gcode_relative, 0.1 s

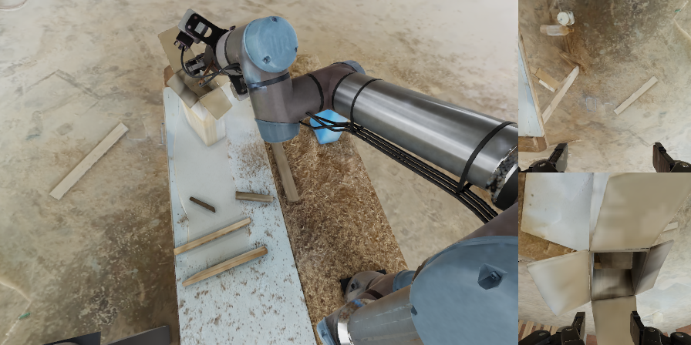R 608 -28 306, 68 34 -65, -44 90 0, 50. L 378 432 433, 47 -1 -88, 0 100 -1, 88. Camera 73 -13 773, 41 -17 -89, -21 -97 9

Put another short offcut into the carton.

T1 G91 G1 X-0.6 Y-0.5 Z5.5 A0.0 B0.0 C0.0 S49.5
T2 G91 G1 X0.0 Y0.0 Z0.0 A0.0 B0.0 C0.0 S87.6
